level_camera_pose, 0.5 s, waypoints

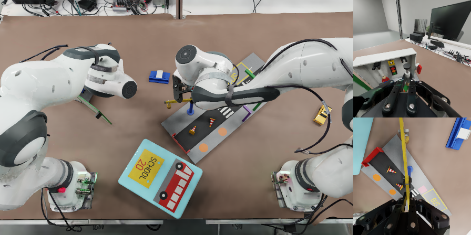R 112 873 408, 26 97 2, -8 0 100, 9. L -391 875 571, -62 50 60, 69 -1 72, 11. Camera 1045, -1 94 34, 100 1 0
R528718352526597502492500600009 L402719393438550560569499572011

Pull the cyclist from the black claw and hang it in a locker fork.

R528718352526597502492500600000 L397727396438550560570500571000
